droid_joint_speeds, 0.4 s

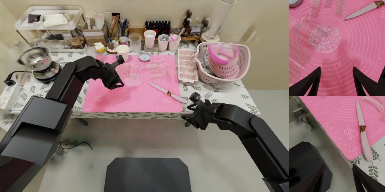R joints 5 28 12 -103 -27 37 49, 434 -158 81, 40 54 -74, 81 -59 1, 50. L joints 28 -20 -19 69 30 -51 -62, 599 147 85, 25 -48 -84, -87 -50 3, 58. Torso joints 37. Base. Camera 219 24 594, 50 0 -87, 0 -100 0

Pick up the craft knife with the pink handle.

[0.00, 0.00, 0.00, 0.00, 0.00, 0.00, 0.00, 0.50, 0.00, 0.00, 0.00, 0.00, 0.00, 0.00, 0.00, 0.42, 0.000, 0.046, -0.015, 0.000]
